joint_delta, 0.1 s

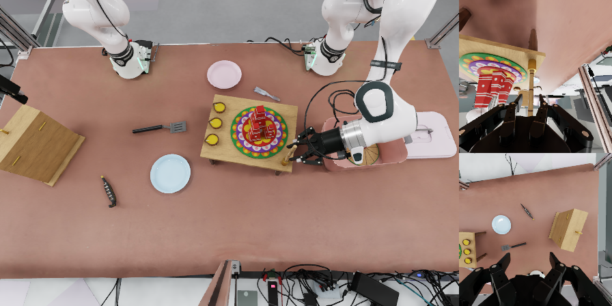R joints 1 -5 -8 -91 1 85 0, 515 -578 514, 0 3 -100, -12 -99 -3, 89. L joints -4 14 -8 -115 -67 123 -63, 592 236 280, 7 -82 -57, 100 9 0, 43. Camera 869 35 1046, -34 -2 -94, 0 100 -2

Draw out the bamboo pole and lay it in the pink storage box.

L500501500501500500500499
